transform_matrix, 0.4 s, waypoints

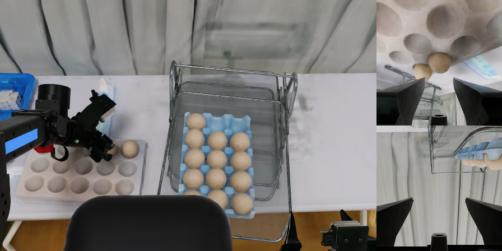R 250 -247 243, 99 2 -12, -2 100 1, 86. L 525 159 76, 41 -43 -80, 72 70 -1, 47. Camera -7 -5 856, 59 -4 -80, -3 -100 3
right matrix: -0.119 -0.022 0.993 0.250 0.009 1.000 0.023 -0.247 -0.993 0.011 -0.119 0.243; gripper: 0.086
left matrix: -0.566 0.716 0.409 0.525 0.569 0.698 -0.435 0.159 -0.596 -0.013 -0.803 0.076; gripper: 0.047

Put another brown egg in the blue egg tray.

right matrix: -0.118 -0.022 0.993 0.250 0.010 1.000 0.023 -0.247 -0.993 0.013 -0.118 0.243
left matrix: -0.566 0.716 0.408 0.525 0.569 0.698 -0.435 0.158 -0.596 -0.014 -0.803 0.045; gripper: 0.054
